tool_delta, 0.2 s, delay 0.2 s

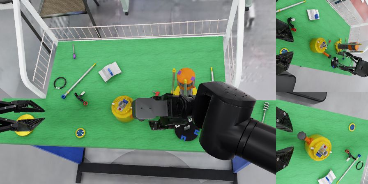R -89 777 260, -51 83 22, 2 -25 97, 35. L -398 683 243, 74 64 18, 24 -1 -97, 24. Camera 874, -15 91 39, 99 16 0

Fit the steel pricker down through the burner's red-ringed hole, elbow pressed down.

R492511506515488471500 L496495494500500501501
